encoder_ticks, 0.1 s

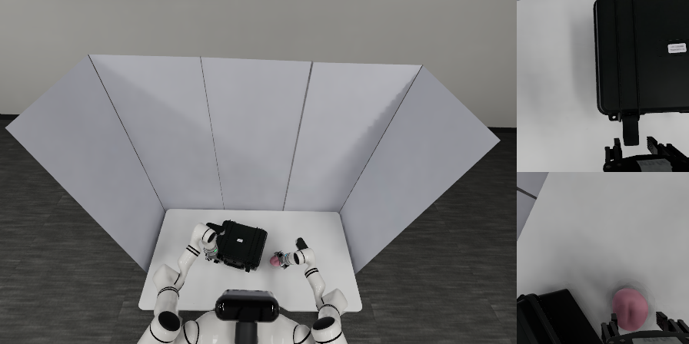R joints 31 112 -102 -62 37 62 71, 411 -161 71, 28 22 -94, -73 -58 -35, 61. L joints -51 -106 98 68 -38 -98 -16, 374 185 157, 4 -1 -100, -24 -97 0, 45. Camera -79 -13 1413, 65 -1 -76, 3 -100 3
2406,3321,885,1342,2468,2759,2855,61,1464,846,3169,2825,1617,930,1865,45

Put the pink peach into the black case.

2408,3324,883,1355,2468,2747,2853,61,1465,844,3171,2821,1619,936,1867,44
